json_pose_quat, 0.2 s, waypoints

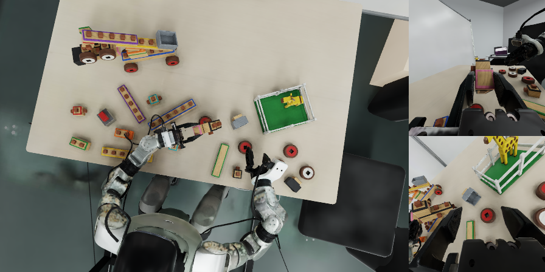R 313 -221 117, 81 24 -53, -8 -86 -50, 71. L 336 -14 148, 48 -85 22, -85 -51 -11, 31. Camera 268 -50 935, 7 1 -100, 25 -97 0
{"right": {"position": [0.313, -0.221, 0.117], "rotation": [0.215, -0.862, 0.154, -0.433], "gripper": 0.071}, "left": {"position": [0.336, -0.014, 0.148], "rotation": [0.356, 0.519, -0.345, 0.696], "gripper": 0.031}}

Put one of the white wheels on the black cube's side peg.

{"right": {"position": [0.306, -0.253, 0.107], "rotation": [0.153, -0.869, 0.194, -0.429], "gripper": 0.072}, "left": {"rotation": [0.356, 0.519, -0.345, 0.697], "gripper": 0.000}}
